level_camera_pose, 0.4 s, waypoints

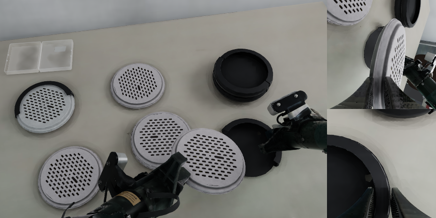R 271 673 330, -23 86 46, 90 0 44, 21. L 30 547 178, 58 60 56, 42 -80 43, 14. Camera 709, 0 86 51, 100 0 0
R568668332477586546590500544021 L508637294558560556542420543014

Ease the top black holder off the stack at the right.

R568670331471588538589510545034 L511647285554561558540421547000
